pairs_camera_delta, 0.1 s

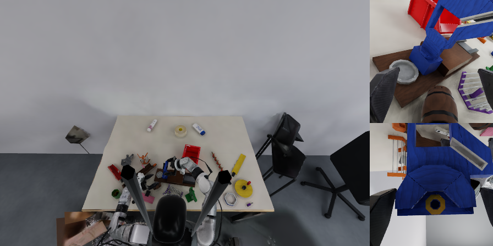R -119 279 947, -81 32 50, -12 74 -67, 81. L -197 367 985, 82 -26 51, 57 31 -76, 83. Camera 1061, 1 -65 -76

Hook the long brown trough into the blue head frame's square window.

R: position x=-1 y=-4 z=-2 rotation rx=+0.8 ry=+0.0 rz=+0.2 grip=+1 | L: position x=+0 y=+0 z=+0 rotation rx=+0.0 ry=+0.1 rz=-0.1
